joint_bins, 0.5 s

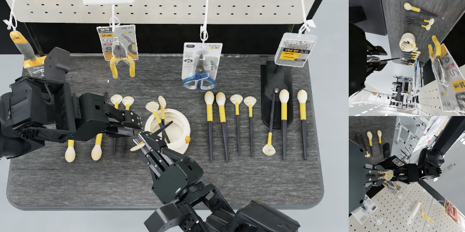R joints -27 -38 71 -114 4 15 -24, 444 62 278, 75 66 3, 46 -55 70, 9. L joints -31 31 -23 -84 153 55 69, 474 92 279, 15 -73 -67, 20 -64 74, 19. Camera 132 -9 1143, 39 2 -92, 5 -100 0

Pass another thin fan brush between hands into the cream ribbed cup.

139 141 101 128 76 138 127 0 136 132 127 115 62 130 105 45
